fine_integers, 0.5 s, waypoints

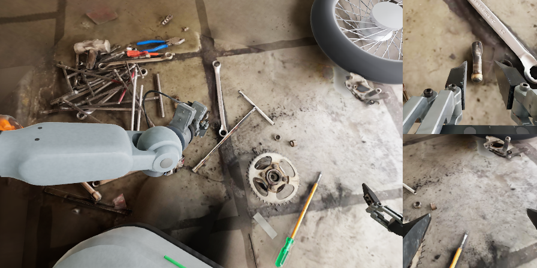R 408 -318 216, 78 23 -59, 28 -96 -1, 101. L 429 180 63, 65 -3 -76, -6 -100 -1, 30. Camera 192 64 704, 27 14 -95, 45 -89 0
40817,-31794,21558,-26542,-3734,-13541,10140,42866,17968,6259,29332,-901,10800,2967

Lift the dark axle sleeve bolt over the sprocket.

40817,-31794,21558,-26542,-3734,-13541,10140,44763,18007,1859,29276,-1188,10741,2868
